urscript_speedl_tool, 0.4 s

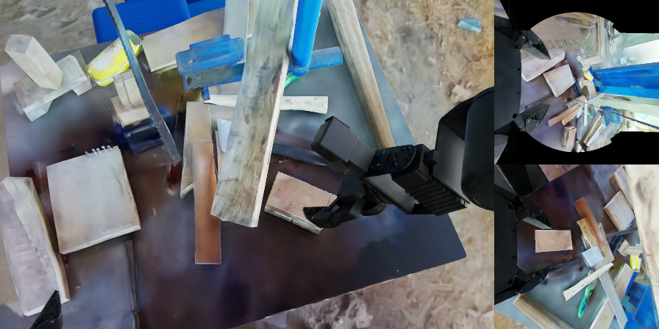R 125 729 238, -40 89 22, 47 -1 88, 88. L -304 629 72, 15 58 80, 98 0 -19, 108. Camera 817, 0 93 36, 100 0 0

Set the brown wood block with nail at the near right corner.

speedl(in_tool([0.001, -0.036, 0.007, 0.06, 0.01, -0.11]), a=5) # right
rq_move(45) # right
speedl(in_tool([0.000, 0.000, 0.000, 0.00, 0.00, 0.00]), a=5) # left
rq_move(0) # left
